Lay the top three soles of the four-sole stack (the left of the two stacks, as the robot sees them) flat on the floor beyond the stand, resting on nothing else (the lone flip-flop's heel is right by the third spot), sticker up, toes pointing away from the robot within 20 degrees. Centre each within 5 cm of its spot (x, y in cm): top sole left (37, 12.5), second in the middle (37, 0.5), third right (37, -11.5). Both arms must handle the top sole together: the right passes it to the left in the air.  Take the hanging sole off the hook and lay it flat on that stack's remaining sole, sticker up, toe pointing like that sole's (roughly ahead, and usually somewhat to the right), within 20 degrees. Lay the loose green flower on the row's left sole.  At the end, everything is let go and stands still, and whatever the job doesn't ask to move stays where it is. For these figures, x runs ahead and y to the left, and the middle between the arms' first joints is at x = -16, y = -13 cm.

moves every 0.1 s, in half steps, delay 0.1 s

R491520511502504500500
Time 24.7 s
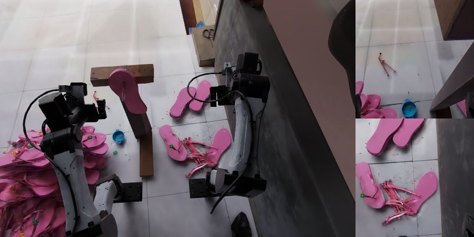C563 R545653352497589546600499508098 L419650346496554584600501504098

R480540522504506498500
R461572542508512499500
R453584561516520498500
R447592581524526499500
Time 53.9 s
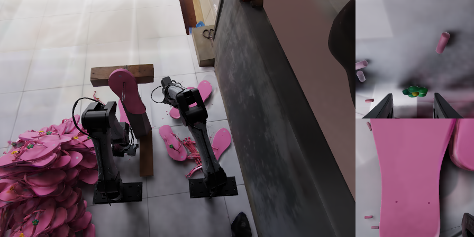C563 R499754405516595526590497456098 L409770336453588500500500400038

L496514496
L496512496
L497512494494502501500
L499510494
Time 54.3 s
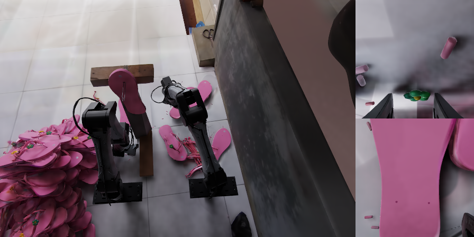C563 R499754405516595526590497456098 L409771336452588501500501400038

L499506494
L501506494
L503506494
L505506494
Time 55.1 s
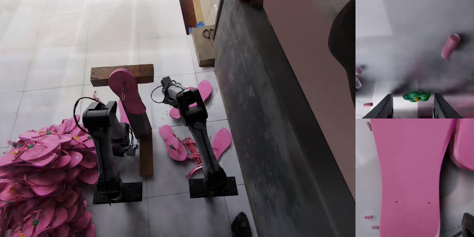C563 R499754405516595526590497456098 L408771336450587500499499400038

L505506494498500498473
L507504495498500496487
L507506495498500496491
L507506495498500496491
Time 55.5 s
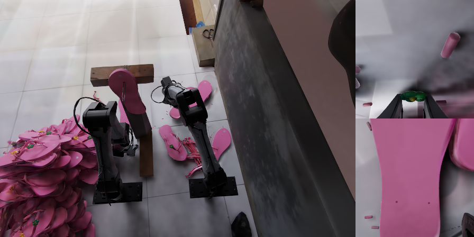C563 R499754405516595526590497456098 L407771336450586500499499400022

L507504495498500496491
L507506495
L507506495
L507506495
L507506495
L507504495
L507506495
L507506495
L507506495
L509486495499498494490
L513466495499498492490
L519446496500496484490
L520428498504492480490
L522422502511482469490
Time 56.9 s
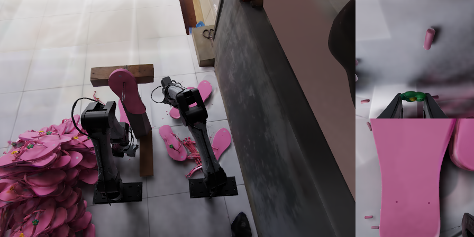C563 R499754405516595526590497456098 L409767335455589499500498400022

L527424495510474459490
L534434486510466449490
L540440482510462443490
L540444486510458443490
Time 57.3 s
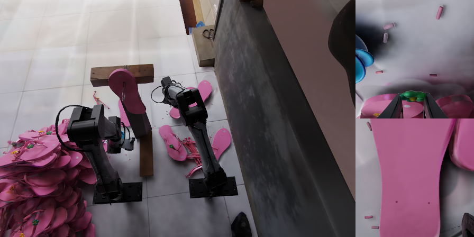C563 R499754405516595526590497456098 L411756336474597500515505401022

L537442494510454443490
L527438513512448447490
L514432534511444453490
L500430552510438461490
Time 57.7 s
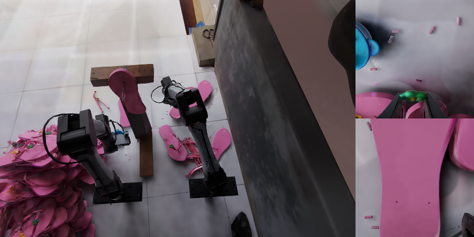C563 R499754405516595526590497456098 L413750335496600501537502407022

L491430561506434466490
L493444568499430476490
L499460568492428481490
L511488564483426486490
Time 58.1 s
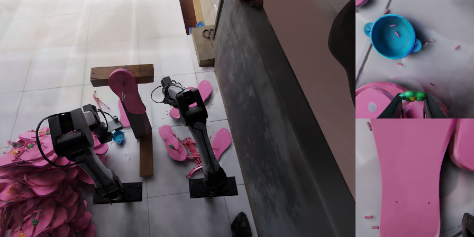C563 R499754405516595526590497456098 L408742347507600506565500424022

L518502560479424492490
L527512567476424497490
L525518571474424501490
L523524571473424507490
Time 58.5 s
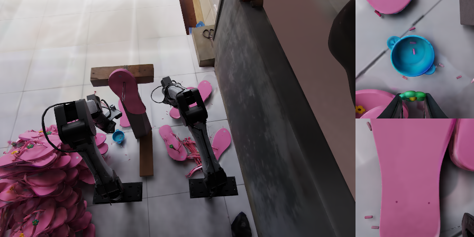C563 R499754405516595526590497456098 L410745361510599498588490454022

L523528569471424511490
L525532563468424515490
L530534562466426514490
L529532551466432514490
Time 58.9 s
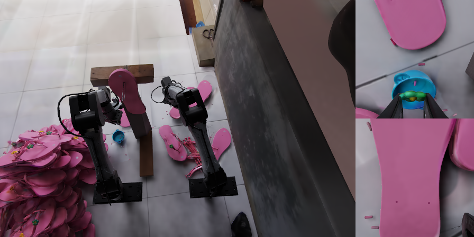C563 R499754405516595526590497456098 L413752373509599490598490483022

L528528541466436514490
L523518527468444513490
L522512518470452513490
L516498500477468510490
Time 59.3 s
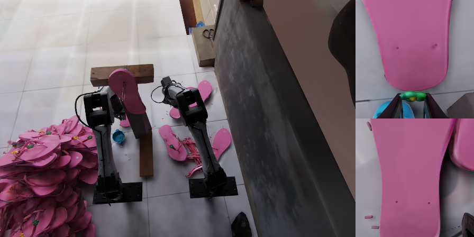C563 R499754405516595526590497456098 L417762385509597479599494515022

L510486485481480508490
L507478477485488504490
L501478488491494505490
L500482496495496506490
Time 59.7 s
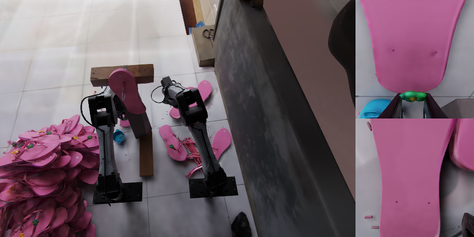C563 R499754405516595526590497456098 L418762384510596473597497523022

L502484498
L500488498
L502490500
L500490502
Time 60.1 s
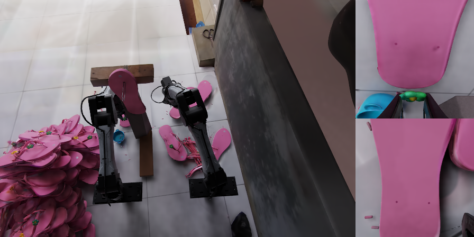C563 R499754405516595526590497456098 L418761383508595471597499525022

L500492504
L500494504
L500494504
L500494504
L500496504
L500496504
L500496504
L500496504
L500496504
L500496504
L500496504
L500496504
L500496504
L500496504
L500496504
L500496504
L497508506
L497520506
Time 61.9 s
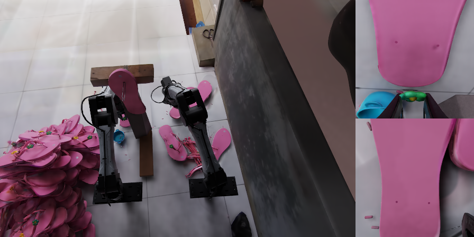C563 R499754405516595526590497456098 L418760383508595471597500524022

L498522504
L498534496
L499544490
L499552488
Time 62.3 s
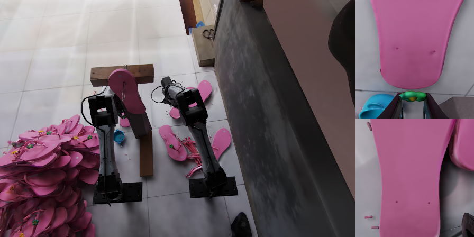C563 R499754405516595526590497456098 L418759386507596474597499524022

L501558488
L502562484494502497490
L502562482492502497490
L502556482492502497490
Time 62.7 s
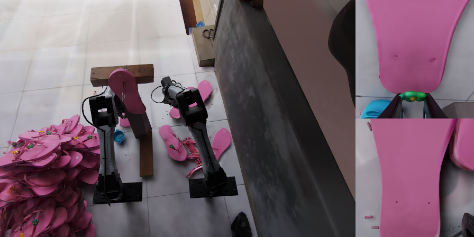C563 R499754405516595526590497456098 L418761387507597475597499524022

L502552478492500499490
L502546478492500499490
L502542480492500499490
L503542476492500497490
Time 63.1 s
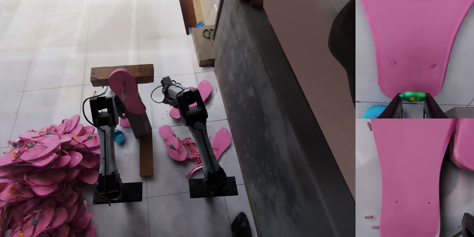C563 R499754405516595526590497456098 L418763387507597476597499524022

L503542476492500497490
L502538478492500499490
L504530482492502499490
L503516490
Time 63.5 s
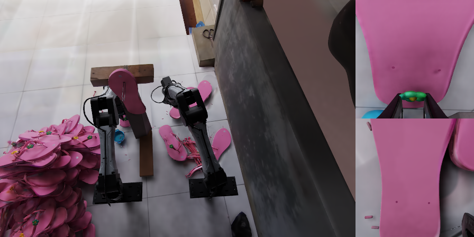C563 R499754405516595526590497456098 L418767385507596473597499524022

hold
L500494502
L500494502
L500494502
L500494502
L500494502
L500496502
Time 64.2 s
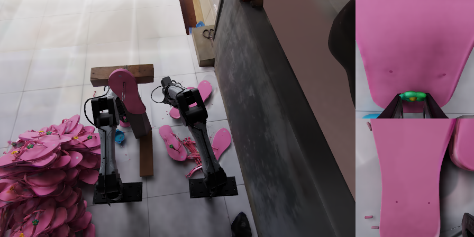C563 R499754405516595526590497456098 L418769384507596472597499524022

hold
hold
hold
hold
L500498500500500500517
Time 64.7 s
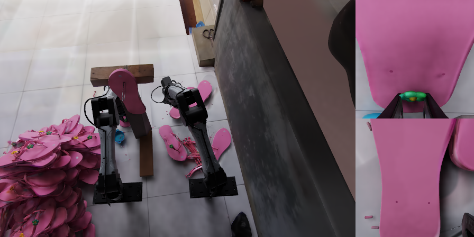C563 R499754405516595526590497456098 L418768384507596472597499524022

L500498500500500500517
L500500500500500500512
hold
hold
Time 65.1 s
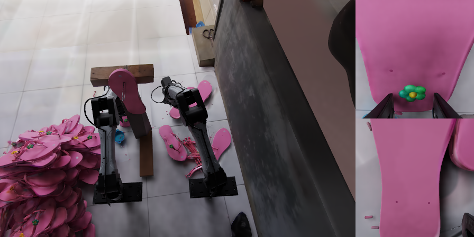C563 R499754405516595526590497456098 L418768384507596471597499524037

hold
L500480500
L500460502
L496442502506502499500
L491424505514504498500
L483414510531510495500
L471418525547516495500
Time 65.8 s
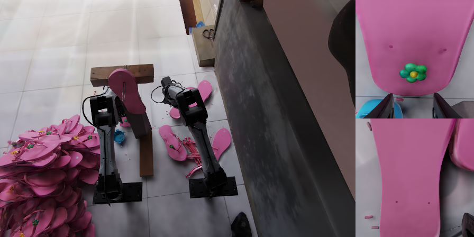C563 R499754405516595526590497456098 L419764380508595469598499522037

L462434534557518492500
L457450542563520491500
L461460544565522491500
L467460547565526491500
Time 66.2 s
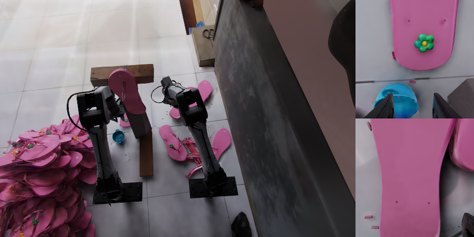C563 R499754405516595526590497456098 L414755378510599487599492513037

L470454551569528491508
L470448555571528492508
L470442551571528494510
L470440551571528494506
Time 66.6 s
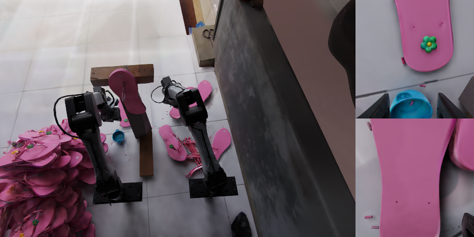C563 R499754405516595526590497456098 L409752377515598509599485500046

L473438549571528496510
L475434550571530496507
L477432548571530496512
L477428546573530496509
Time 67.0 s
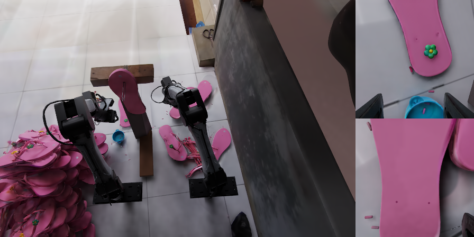C563 R499754405516595526590497456098 L405747378522593530597482486059

R502516500 L477426542573530498515
R502530500 L482424540571530498510
R502532500 L488430541560524500505
R504542496498502500500 L490430537556524502511
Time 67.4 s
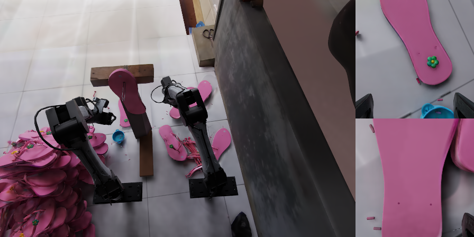C563 R499754406515595528590499456098 L401742380529581551594484470076

R507550493 L492432533554522502511
R507554491494502497500 L491434527550520501505
R507546491494502497500 L491438525544516501500
R507540493 L493440523542516503509
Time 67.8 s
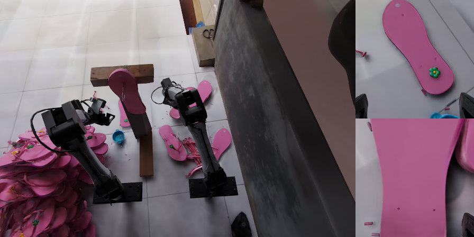C563 R499759405515595527590498456098 L400739381534572560592488462086

R504534498 L496440522540516502509
R504534500 L494442517540516502505
R504538498 L492442517540514502500
R504534498 L494448515534512502500
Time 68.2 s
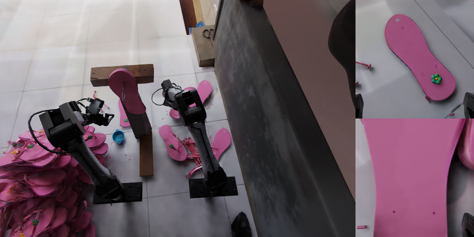C563 R499761405515595526590498456098 L399736382537566565590492457095

R504526500 L498454514528510503500
R504520500 L500460514522508502500
R504518500 L501462512520506502500
R504518500 L501464512518506502500
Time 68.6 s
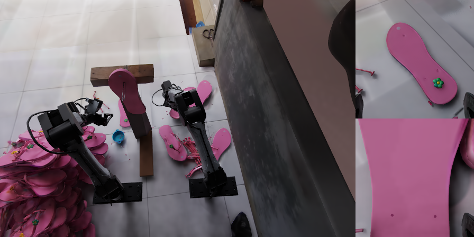C563 R499762405515595526590498456098 L398735383539562568589494455095

R504518500 L499464512518504502500
R504518498 L499468510516504504500
R504510498 L497474508512502503500
R504504500 L497486506508502503500
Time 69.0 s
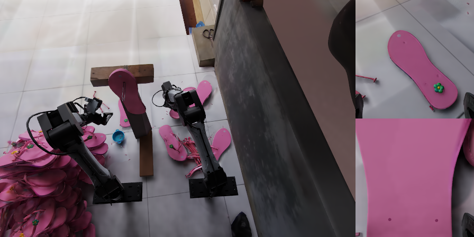C563 R499765405516595525589497455098 L399730384540558571588498452095

R502498504
R502498502 L500504498
L500506496
L500506498
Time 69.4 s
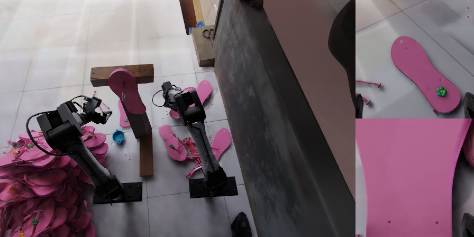C563 R499765405516595526589497455098 L398729384540556572588500452095

L500506498
L500504498
L500504498
L500504498
L500504498
L500504498
L500504498
L500504498
L500504498
L500504498
L500504500
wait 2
R502500500500500500460
R502500500500500500460
R502500500500500500462
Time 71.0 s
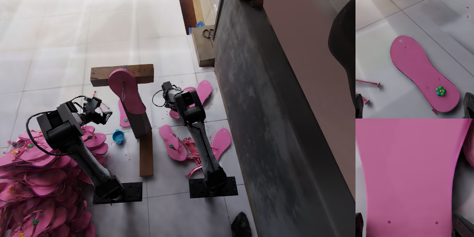C563 R500765405516595526589497455075 L398730384540557572588499452095

R498500500500500502471
R498500500500500502471
R498500500500500502471
R496478502
R494456503
R482434502500494502490
R467412505502488502490
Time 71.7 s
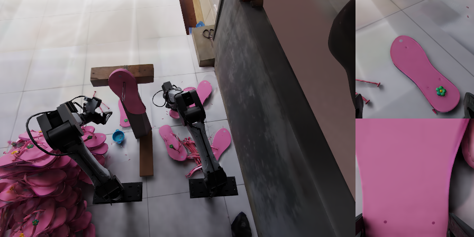C563 R500765405516595525589497455070 L398730384540557572588499452095

R439404502504476504490
R417402505507464509490
R413414509507466509490
R403428504507460511490
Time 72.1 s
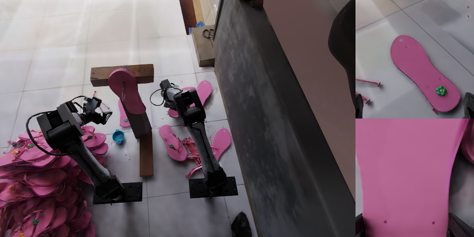C563 R494758403513596525593496464070 L398730384540557572588499452095

R399440501507456511490
R419446503507462511490
R409446506509458511490
R396444509511456513490
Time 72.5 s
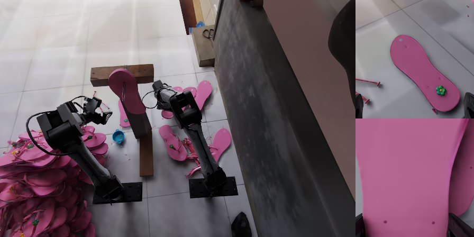C563 R485757400508597524598497479070 L398730384540557572588499452095

R408444514511462513490
R398454511511458513490
R399466503509456513490
R415474503507462511490
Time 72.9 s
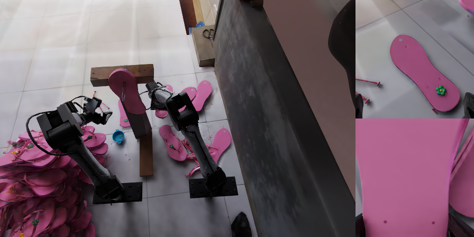C563 R474753400500596527600501496070 L398730384540557572588499452095

R418488497503462510490
R424500494501464508490
R428506492501466508490
R435508487499470506490
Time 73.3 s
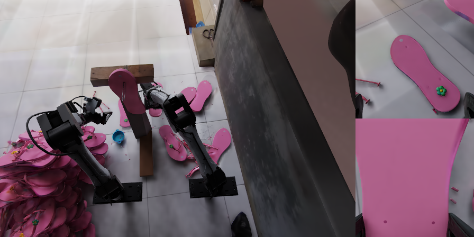C563 R463752401491595528599505514070 L398730384540557572588499452095

R447502490499476506490
R450496495501480506490
R456496495501482506490
R458496494502482504490
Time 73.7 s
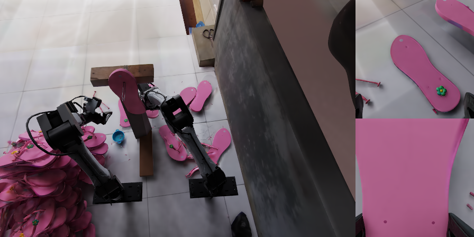C563 R459753400488595528598506521070 L398730384540557572588499452095

R457498491502482504490
R457500491500482504490
R457500491499482506490
R460498494499484506490
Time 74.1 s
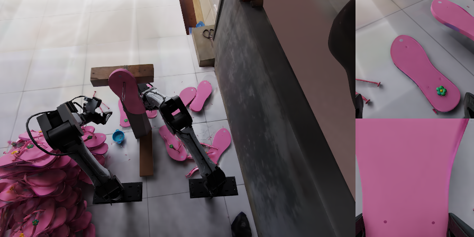C563 R456754400486595527596507526070 L398730384540557572588499452095

R469496493500488504490
R471494493502490504490
R473494493502490504490
R475494493502492504490
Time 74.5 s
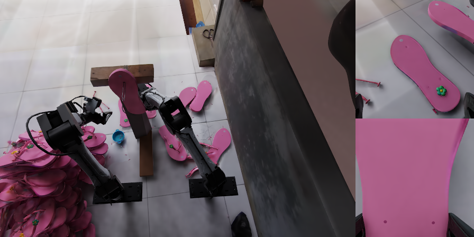C563 R455754399485595527596507528070 L398730384540557572588499452095

R474494495502492504490
R476494495502492504490
R478494496502494504490
R482494500502496504490
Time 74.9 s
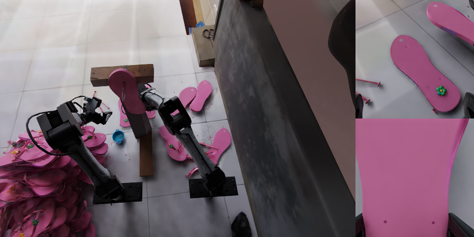C563 R454754398485595526595507530070 L398730384540557572588499452095

R486494502
R488496503
R492498499
R498502498
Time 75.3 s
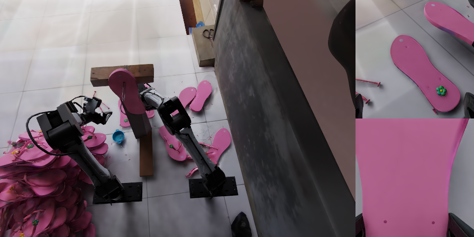C563 R452753399483595527595509531070 L398730384540557572588499452095

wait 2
R500518498
R500534496498498498490
R500548496
R505558492
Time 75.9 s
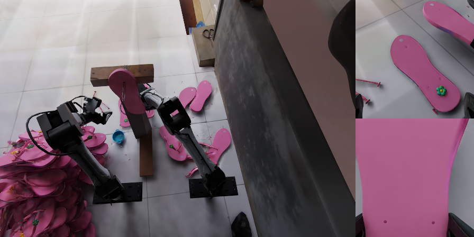C563 R451756399482595527594509532070 L398730384540557572588499452095

R507556495
R508546499
R508538501
R508534499
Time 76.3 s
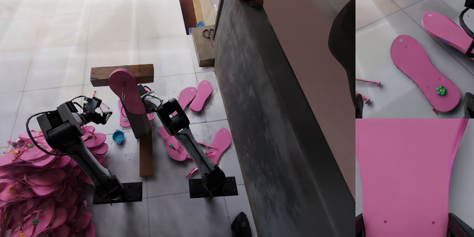C563 R451761398482595526594509533070 L398730384540557572588499452095

R508532499
R510532497
R510536497
R510536497
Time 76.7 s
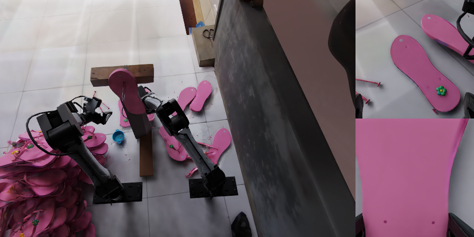C563 R451764399481595526594510533070 L398730384540557572588499452095

R511536495
R500500500500500500490
R500500500
hold
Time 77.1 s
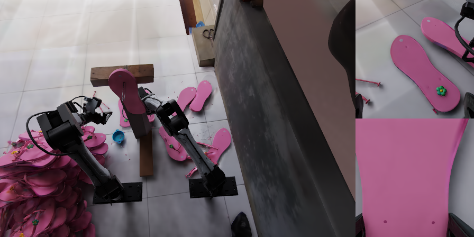C563 R451766399481595526594510533070 L398730384540557572588499452095

hold
hold
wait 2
R508502497
R513504495496500500490
